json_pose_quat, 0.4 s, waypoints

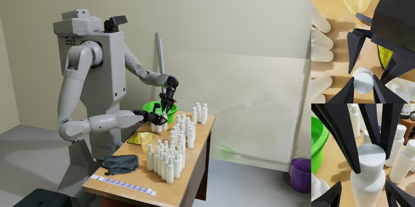R 413 83 123, 54 77 -35, 82 -57 1, 59. L 421 90 181, -8 -55 -83, -99 16 -1, 24. Camera 973 -1588 884, -33 88 -34, 94 35 0
{"right": {"position": [0.413, 0.083, 0.123], "rotation": [0.262, -0.727, -0.382, -0.506], "gripper": 0.059}, "left": {"position": [0.421, 0.090, 0.181], "rotation": [0.220, 0.618, -0.729, 0.193], "gripper": 0.024}}

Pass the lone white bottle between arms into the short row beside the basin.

{"right": {"position": [0.386, 0.049, 0.140], "rotation": [0.259, -0.729, -0.381, -0.506]}, "left": {"position": [0.413, 0.124, 0.174], "rotation": [0.221, 0.615, -0.732, 0.193], "gripper": 0.012}}
